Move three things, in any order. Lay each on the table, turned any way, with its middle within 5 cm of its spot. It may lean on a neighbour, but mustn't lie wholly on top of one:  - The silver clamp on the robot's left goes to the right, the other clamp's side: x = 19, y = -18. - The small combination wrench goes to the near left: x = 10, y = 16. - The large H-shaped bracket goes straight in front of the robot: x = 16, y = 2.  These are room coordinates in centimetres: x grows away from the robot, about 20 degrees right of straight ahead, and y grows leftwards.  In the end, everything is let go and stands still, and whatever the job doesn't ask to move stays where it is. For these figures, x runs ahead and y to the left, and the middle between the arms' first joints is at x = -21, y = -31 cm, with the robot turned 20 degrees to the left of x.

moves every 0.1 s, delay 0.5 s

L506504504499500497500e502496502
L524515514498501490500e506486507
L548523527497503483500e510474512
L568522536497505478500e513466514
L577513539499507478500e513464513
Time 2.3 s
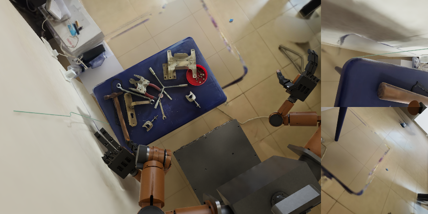C585 R687844334465563569412504452150e734835256 L441842230472581552408462509151e503799211

L572504535500508481500e511469509
L549499523500506487500e507479506
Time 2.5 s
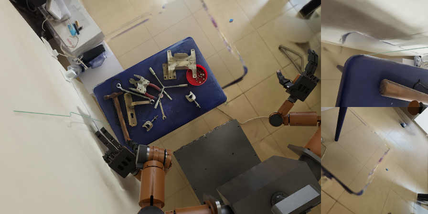C585 R687844334465563569412504452150e734835256 L444844231476583551406467510151e504798212

L518498509500502495500e502491502
L503499502
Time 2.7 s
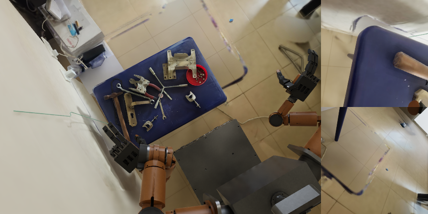C585 R687844334465563569412504452150e734835256 L456849238490587549403481514151e507792214

hold
hold
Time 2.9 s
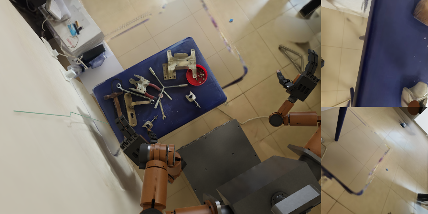C585 R687844334465563569412504452150e734835256 L473852246507587548402497520151e509785217

hold
hold
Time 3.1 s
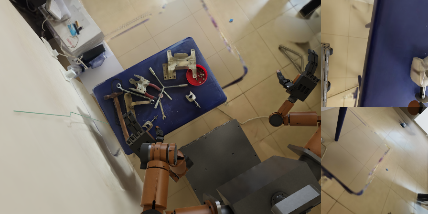C585 R687844334465563569412504452150e734835256 L481851250515586548403504523151e510781218

L499504499496499503482
L499508500492498505482
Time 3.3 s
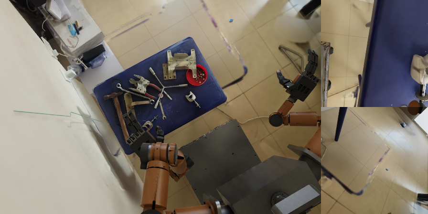C585 R687844334465563569412504452150e734835256 L482851250515586548403505523151e511780218

L501507501492498504484
L501507501492498504484
L501507501492498504484e491495504
L501507501492498504484e488496505
L499509500491497504484
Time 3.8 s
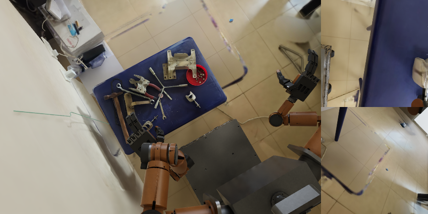C585 R687844334465563569412504452150e734835256 L481853250512589544402502522134e511779218

L500508501491498504484
L501508501493498503490
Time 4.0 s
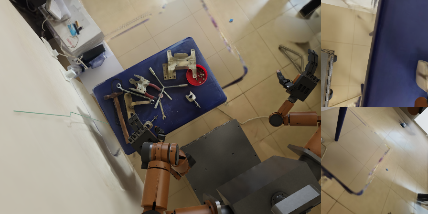C585 R687844334465563569412504452150e734835256 L481855250508592538402500520118e512777219

L501509501495498503489e489506502
L500510500e486513502
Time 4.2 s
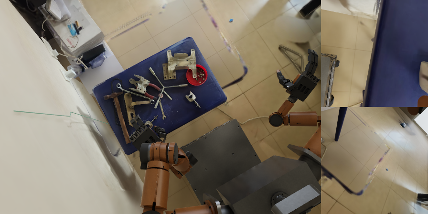C585 R687844334465563569412504452150e734835256 L482856250504595532402498519101e510776219

L499513499
L500512500
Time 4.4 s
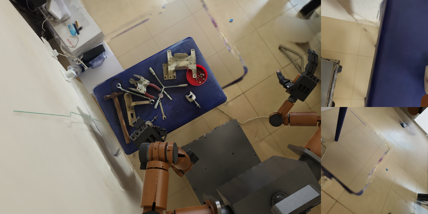C585 R687844334465563569412504452150e734835256 L481858250500597524402496517085e510775220

L500510499
L500506499500500500482e492507500
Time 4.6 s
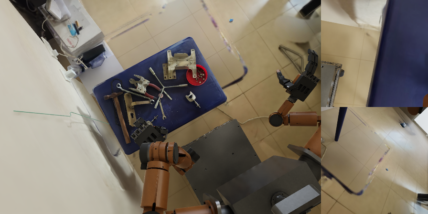C585 R687844334465563569412504452150e734835256 L482860250497598519401494516074e510774220

L500502500500500500482e491504501
L499501499500500499479
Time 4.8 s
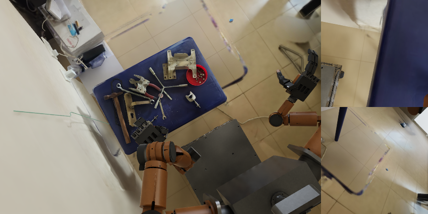C585 R687844334465563569412504452150e734835256 L482863250496598518401494515074e507777220

L500500500500500500479
L500498500
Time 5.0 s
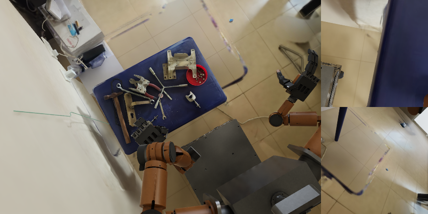C585 R687844334465563569412504452150e734835256 L482865250496598518401494515074e507779220

L500495500
L501492501
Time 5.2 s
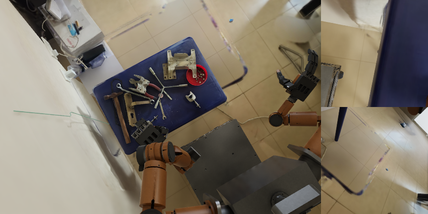C585 R687844334465563569412504452150e734835256 L482866250496598519401493515055e506781220

L502489501
L505489502
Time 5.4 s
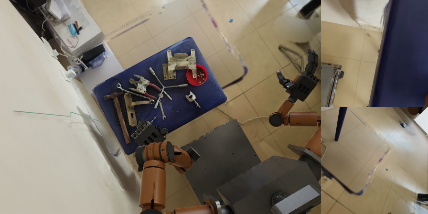C585 R687844334465563569412504452150e734835256 L482866250497598518401494515035e505781220

L508490504
L509491504e498494502
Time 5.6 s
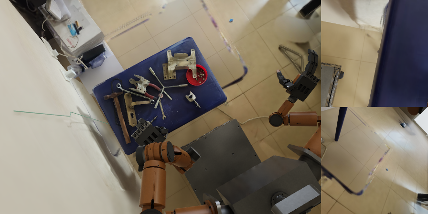C585 R687844334465563569412504452150e734835256 L482865250497598518401494515035e505781220

L509491504e498494502
L509492503
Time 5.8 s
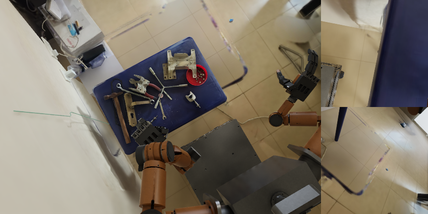C585 R687844334465563569412504452150e734835256 L482863250497598518401494515035e505779220

L509492504
L509492504
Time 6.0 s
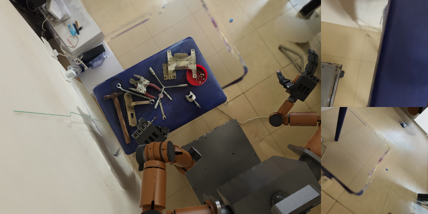C585 R687844334465563569412504452150e734835256 L483861251496598518401494515034e506777221

L509491504
L509491504
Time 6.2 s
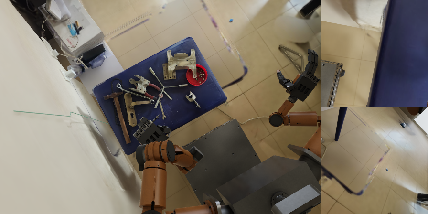C585 R687844334465563569412504452150e734835256 L485859252496598518401493515034e506776221

L510491504
L506495502e497498501
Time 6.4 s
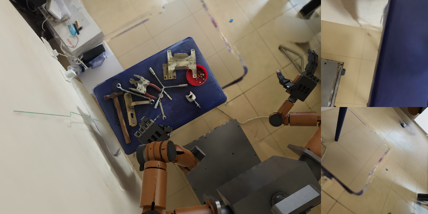C585 R687844334465563569412504452150e734835256 L487857252496598518401494515034e506774221

Le494502501
hold
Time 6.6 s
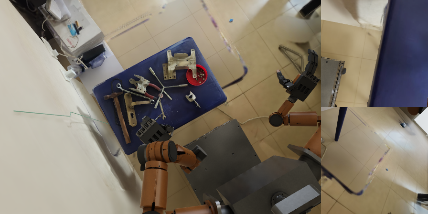C585 R687844334465563569412504452150e734835256 L489856253496598518401494515034e508772221

hold
hold
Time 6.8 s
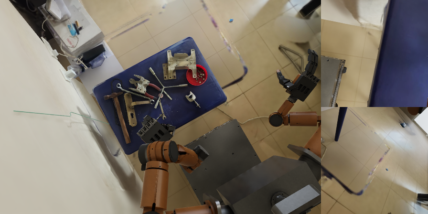C585 R687844334465563569412504452150e734835256 L491854254496598518401494515034e508771221

L506503503499501498500e500498500
L525510511496502494500e502495501
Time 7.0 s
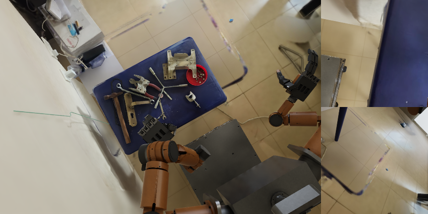C585 R687844334465563569412504452150e734835256 L492853254496598519401494515034e508771221

L548516521493505490500e504493501
L565515529492508487500e505491501
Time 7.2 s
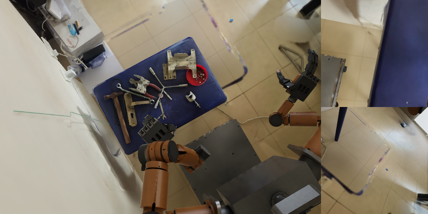C585 R687844334465563569412504452150e734835256 L492853254497598519401494515034e508771221

L576509535491510486500e506489501
L577500536492512488500e506489500
L569492534495512490500e506491500
